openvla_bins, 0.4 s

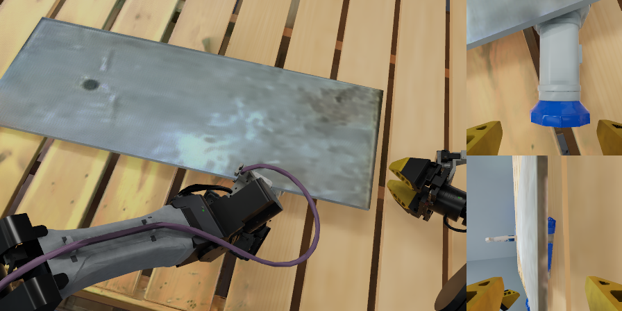R 314 41 900, -77 -41 48, 21 55 81, 61. L 2 116 826, 17 3 99, 85 50 -16, 70. Camera 858, 10 -48 -87

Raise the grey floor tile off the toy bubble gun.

128 128 128 128 129 128 163 128 127 127 129 128 128 190
